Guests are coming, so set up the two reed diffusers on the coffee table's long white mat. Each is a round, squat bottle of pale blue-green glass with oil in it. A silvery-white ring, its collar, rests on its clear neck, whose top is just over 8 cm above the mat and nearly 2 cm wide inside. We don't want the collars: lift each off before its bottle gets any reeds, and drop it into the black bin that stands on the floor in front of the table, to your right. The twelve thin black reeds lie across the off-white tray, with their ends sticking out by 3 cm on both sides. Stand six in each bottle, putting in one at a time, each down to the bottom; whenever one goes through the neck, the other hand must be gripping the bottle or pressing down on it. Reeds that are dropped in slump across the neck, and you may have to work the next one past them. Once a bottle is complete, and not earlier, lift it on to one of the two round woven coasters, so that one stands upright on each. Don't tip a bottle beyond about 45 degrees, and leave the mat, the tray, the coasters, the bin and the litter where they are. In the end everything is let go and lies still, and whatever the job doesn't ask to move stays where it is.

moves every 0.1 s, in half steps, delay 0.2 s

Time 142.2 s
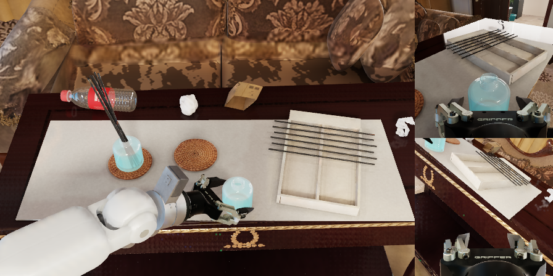C547 R614718368465555576572464559065e640639229 L520717410571549550557500418086e396662316

R475458574510488475494 L499506498498500501491
R477466575508490474491 L499506498498500501491
R477470575509490476493 L499506498500500500491
R477476577508490479489 L499506498
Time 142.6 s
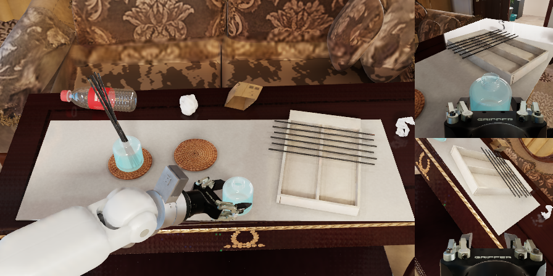C547 R610713380471559576558448563055e641643237 L520717410571549550558500418068e397662316

R480482575508492479492 L499506498
R480482575508492479489 L499506498
R482486574506492480492 L499506498
R481488577506492480488 L499506498
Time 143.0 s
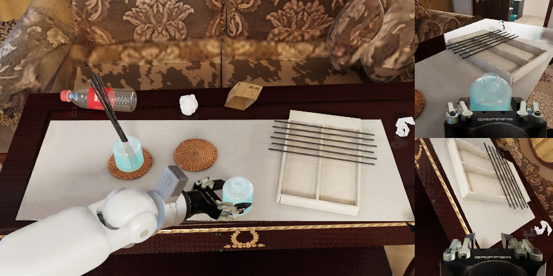C547 R606712395476561576544437564043e642649250 L520717410571549550558500418068e397662316

R483488576506492480492 L499506498
R489486547505494490495e492526540 L499506498
R493486542505496492492e492526533 L499506498
R493504542502496487493 L499506498
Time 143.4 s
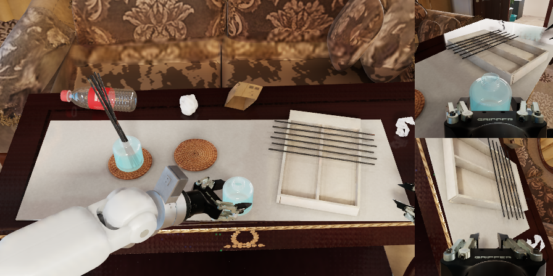C547 R603711408481561577530429564031e641654263 L520717410571549550558500418068e397662316

R484504543503494489495 L499506498
R492496526501496495500 L499506498
R497488525501498495492 L499506498
R494486529503498493493 L499506498
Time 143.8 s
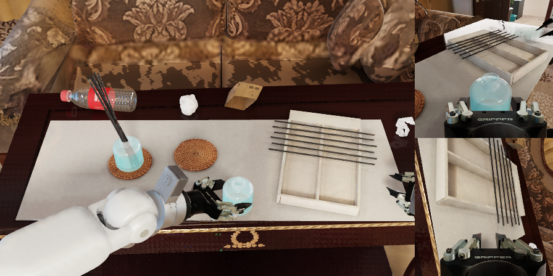C547 R601713415483562577523427564024e639658270 L520717410571549550558500418068e397662316

R491488527504498495495 L499506498
R496488521504498495500 L499506498
R496488521504498495500 L499506498
R495486519504498495500 L499506498
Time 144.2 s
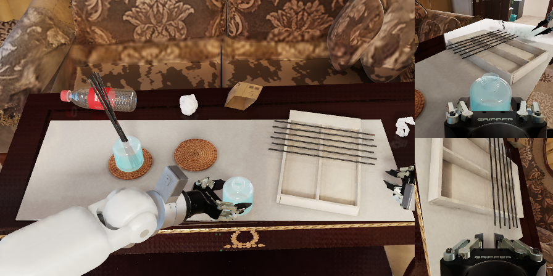C547 R600713419485562577519426564017e638660274 L520717410571549550558500418068e397662316

R494486520502496496500 L499506498
R496486521502498496500 L499506498
R498486515 L499506498
R497488507 L499506498
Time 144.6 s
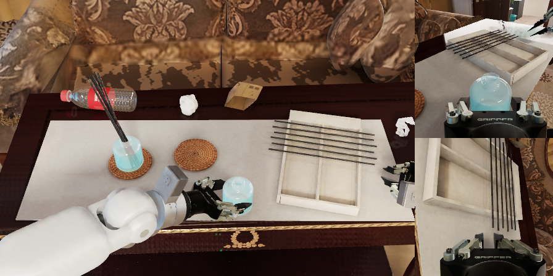C547 R600713422486562577516424564017e637660277 L520717410571549550558500418068e397662316

R499486505 L499506498
R499486505 L499506498
R499486505 L499506498
R499486505 L499506498
R499490505 L499506498
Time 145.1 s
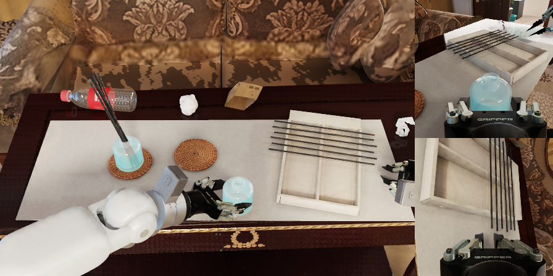C547 R600713423486562577515424564017e636660278 L520717410571549550558500418068e397662316

R499494503 L499506498
R498496501 L499506498
L499506498
L499506498
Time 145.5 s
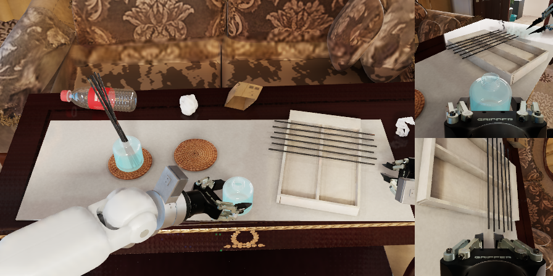C547 R599712423486561578515424563017e636660279 L520717410571549550558500418068e397662316

L499506498
L499506498
R489514521 L499506498
R480528540 L499506498
R476532541 L499506498
R485528533 L499506498
R495520522 L499506498
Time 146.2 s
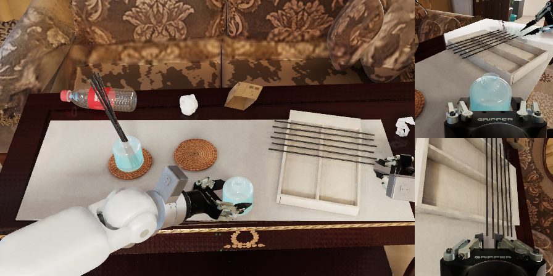C547 R596714429486561578515423563017e634662283 L520717410571549550558500418068e397662316

R497514511 L499506498
R502508503500500500484 L499506498
R501506502500500500484 L499506498
R502508499497500499492 L499506498
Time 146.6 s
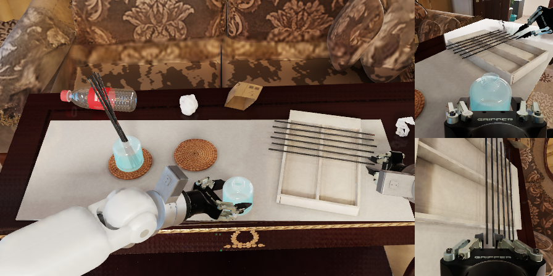C547 R594717433486561578515423562013e632664287 L520717410571549550558500418068e397662316

R502508499 L499506498
R502506499 L499506498
R502504499 L499506498
R503460482505494492499 L499506498
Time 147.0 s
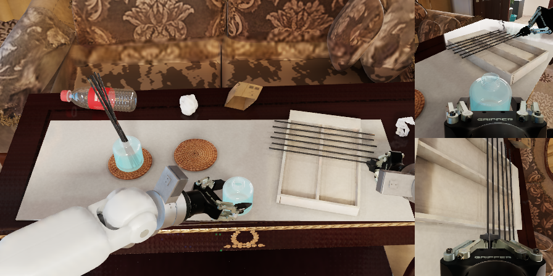C547 R594717433486561578515424563002e632663287 L520717410571549550558500418068e397662316

R505416466510486485499 L499506498
R497398480514480480499 L499506498
R488410500517476478499 L499506498
R481426507516474476499 L499506498
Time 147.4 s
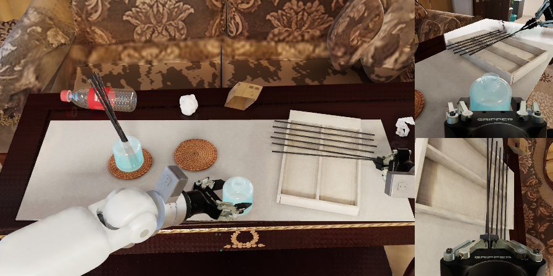C547 R596708429486559579504420560002e634660283 L520717410571549550558500418068e397662316

R486434508513476476499 L499506498
R490460506509488488499e499502503 L499506498
R498486504e498508501 L499506498
R496510498 L499506498
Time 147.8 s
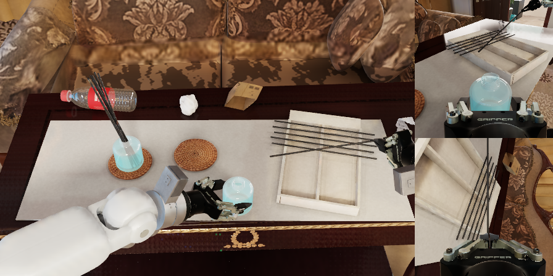C547 R593693430481553582481416550002e635657282 L520717410571549550558500418068e397662316

R497516495 L499506498
R498512497 L499506498
R498512497 L499506498
R499508498 L499506498
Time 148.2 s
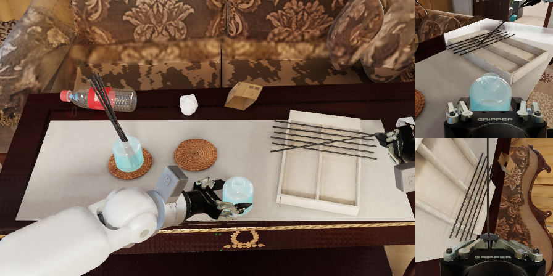C547 R592691431481552583481415549002e635657282 L520717410571549550558500418068e397662316

R499506498 L499506498
L499506498
L499506498
L499506498
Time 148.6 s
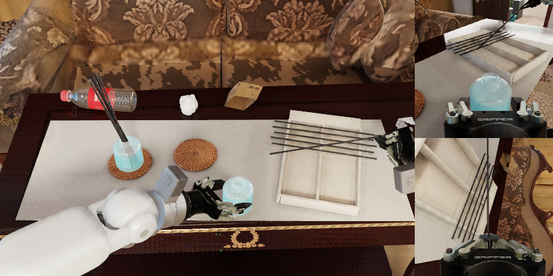C547 R592692431481553583481415550002e635658282 L520717410571549550558500418068e397662316

L499506498
R490474503505488490499 L499506498
R480448505513478478499 L499506498
R476422510518478475499 L499506498
R469416510519476477499 L499506498
R461418505519476477499 L499506498
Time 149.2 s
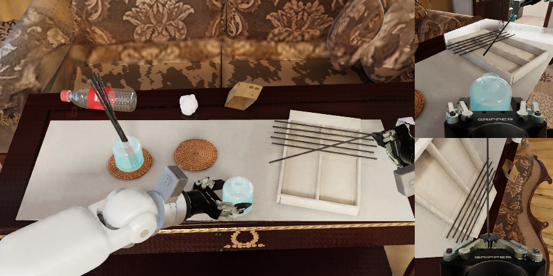C547 R590688431478551583467416544002e635657282 L520717410571549550558500418068e397662316

R461418501518476475499 L499506498
R451420497518474475499 L499506498
R450420495519476477499 L499506498
R447422490519476477499 L499506498
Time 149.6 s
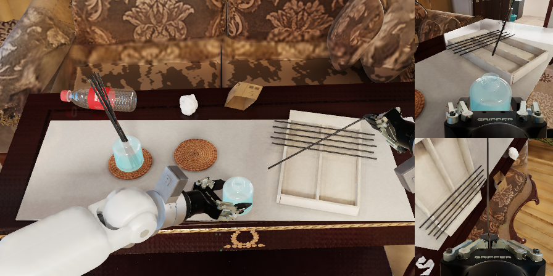C547 R582675431472547584446420526002e635654283 L520717410571549550558500418068e397662316

R443424488519476477499 L499506498
R444428485517476478499e494496513 L499506498
R443430483515478479499e494496513 L499506498
R446442484515480482499 L499506498
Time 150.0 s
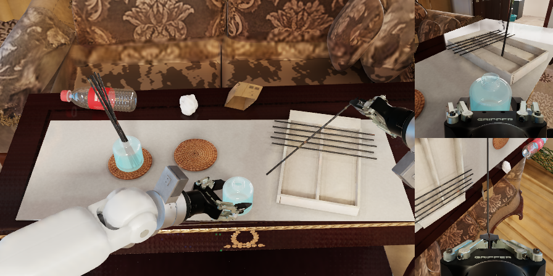C547 R571663428465543583429430507002e634652285 L520717410571549550558500418068e397662316

R443448483514478480499 L499506498
R441442484516480481499 L499506498
R440444485516480481499 L499506498
R436452483514478480499 L499506498
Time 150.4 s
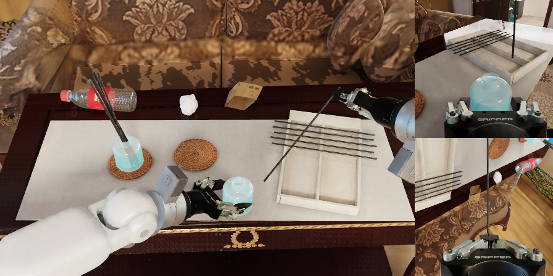C547 R560654425459541581420441490002e633651288 L520717410571549550558500418068e397662316

R438454486515480482499 L499506498
R434460488515480482499 L499506498
R432464488514480480499 L499506498
R430466489515480482499 L499506498
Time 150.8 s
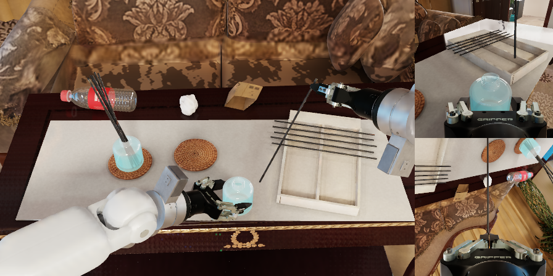C547 R548647422454540579415455473002e631648292 L520717410571549550558500418068e397662316

R430470489515480482499e485466521 L499506498
R432478488514480480499e485460521 L499506498
R433476489515480479499 L499506498
R458482493509488488499 L499506498
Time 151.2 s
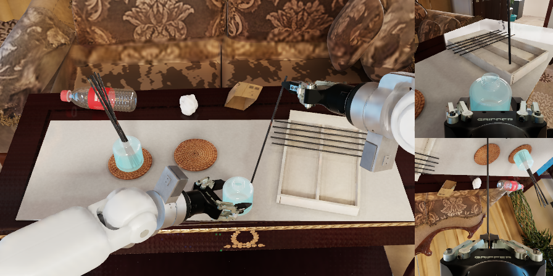C547 R533644420448540575415470457002e627645297 L520717410571549550558500418068e397662316

R465486493506490491499 L499506498
R464484494509488488499e490462506 L499506498
R457484491509488488499e490454506 L499506498
R482482497508496493499 L499506498
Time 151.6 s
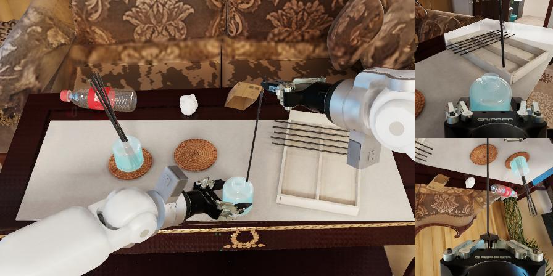C547 R524643418445541572417482447002e625641300 L520717410571549550558500418068e397662316

R484488496506496494499 L499506498
R480490494506494494499 L499506498
R476486491506492494499e493460497 L499506498
R482486494506494494499e496454493 L499506498
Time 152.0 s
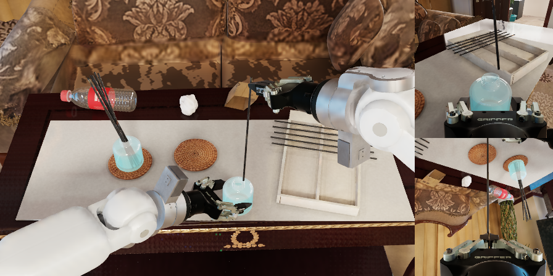C547 R518643417444542571419488443002e623636302 L520717410571549550558500418068e397662316

R488486496504496495499 L499506498
R488490496504496495499 L499506498
R486488497504496495499 L499506498
R485486495504496495499e492464495 L499506498
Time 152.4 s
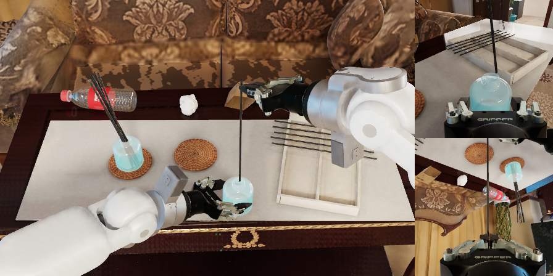C547 R515643416442542570421492439002e622631302 L520717410571549550558500418068e397662316

R493486497e496466493 L499506498
R502486499 L499506498
R500488500 L499506498
R500486500 L499506498
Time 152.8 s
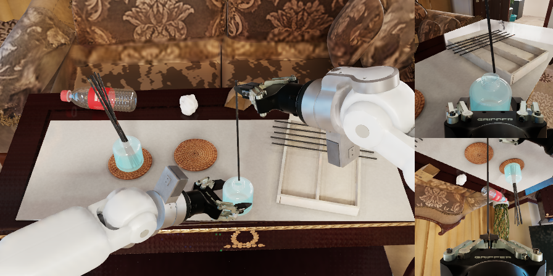C547 R513643416442543569422495438002e621628301 L520717410571549550558500418068e397662316

R500486500 L499506498
R500490500 L499506498
R500494500 L499506498
L499506498
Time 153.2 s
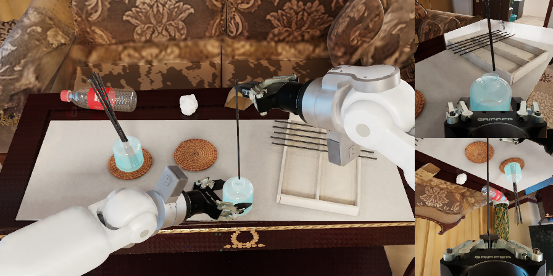C547 R513642415442542569422495437002e621627301 L520717410571549550558500418068e397662316

L499506498
L499506498
L499506498
R497504502 L499506498
R494508506 L499506498
R495512508 L499506498
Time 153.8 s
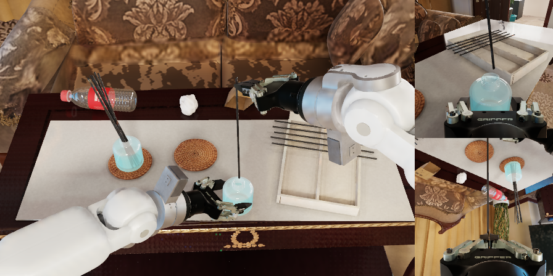C547 R512641416442542570422496437002e621627301 L520717410571549550558500418068e397662316

R497518507e495482499 L499506498
R499524503e497480495 L499506498
R503518498 L499506498
R501514497 L499506498
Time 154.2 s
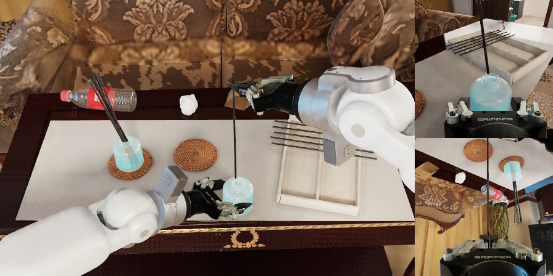C547 R511643417442542570422495437002e620625302 L520717410571549550558500418068e397662316

R501516497 L499506498
R501520497 L499506498
R503524498e500490496 L499506498
R503530498e500490496 L499506498
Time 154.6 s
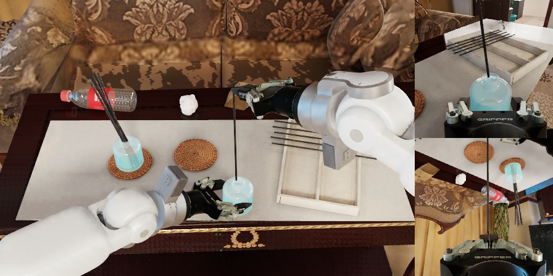C547 R511645416442541570422496437002e620624301 L520717410571549550558500418068e397662316

R502520496 L499506498
R500514496 L499506498
R502516499 L499506498
R502520499 L499506498
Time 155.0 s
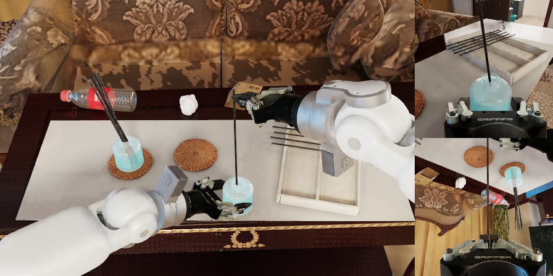C547 R512649416442542570422495437002e621623300 L520717410571549550558500418068e397662316

R503524498 L499506498
R503530498 L499506498
R503532498e500498500 L499506498
R501532497e500498500 L499506498
